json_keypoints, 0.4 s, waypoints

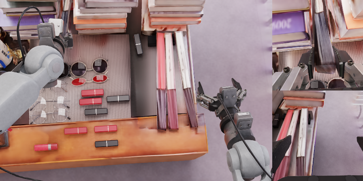R 426 -206 183, 81 13 -57, 15 -99 -1, 100. L 582 273 134, 56 2 -83, 3 -100 0, 27. Camera 109 26 1384, 23 1 -97, 2 -100 0
{"right": {"points": [328.4, -221.2, 251.0, 416.9, -146.2, 183.5, 434.8, -265.2, 182.0]}, "left": {"points": [514.6, 270.8, 232.8, 582.8, 249.3, 133.6, 581.3, 296.7, 133.6]}}

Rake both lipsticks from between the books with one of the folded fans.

{"left": {"points": [466.9, 266.6, 233.6, 534.1, 258.3, 134.0, 533.5, 278.3, 134.0]}}
